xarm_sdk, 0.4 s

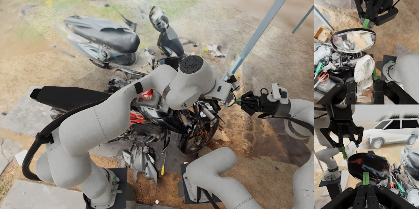R 255 -422 1314, 25 97 -5, 97 -25 0, 0. L 232 -314 1334, 10 -49 -87, -98 -20 0, 32. Camera -142 -29 1981, 51 -3 -86, -6 -100 0
right.set_servo_cartesian([255.2, -421.7, 1314.4, 176.9, -87.0, 78.6])
right.set_gripper_position(0)
left.set_servo_cartesian([231.8, -313.6, 1334.1, 179.8, -29.9, -78.2])
left.set_gripper_position(300)

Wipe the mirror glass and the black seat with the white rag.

right.set_servo_cartesian([250.7, -439.7, 1316.2, 177.0, -87.1, 78.6])
left.set_servo_cartesian([254.4, -297.2, 1335.9, 179.6, -27.6, -76.1])
left.set_gripper_position(4)
